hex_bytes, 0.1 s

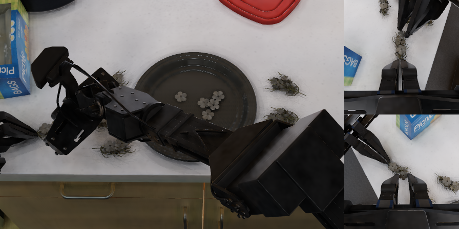R -217 811 440, -55 77 32, 51 0 86, 18. L -282 836 425, 69 66 28, 37 0 -93, 3. Camera 852, -3 88 48, 100 4 0

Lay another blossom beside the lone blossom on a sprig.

7ED8068168107FA809D1F800800800800800800FFF
